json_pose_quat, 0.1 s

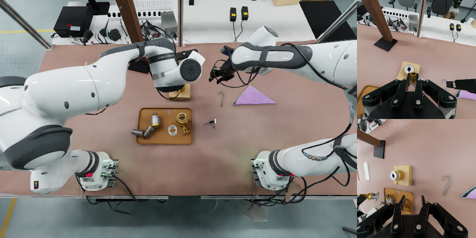R 453 -191 224, 0 41 -91, 1 -91 -41, 50. L 449 -19 285, 57 -2 -82, 14 -98 12, 18. Camera -53 17 935, 35 1 -94, -1 -100 -1
{"right": {"position": [0.453, -0.191, 0.224], "rotation": [0.209, -0.978, -0.003, 0.001], "gripper": 0.050}, "left": {"position": [0.449, -0.019, 0.285], "rotation": [0.036, 0.951, 0.087, 0.295], "gripper": 0.018}}

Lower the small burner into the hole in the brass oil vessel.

{"right": {"position": [0.453, -0.190, 0.223]}, "left": {"position": [0.486, -0.004, 0.272], "rotation": [0.009, 0.918, 0.091, 0.386], "gripper": 0.000}}
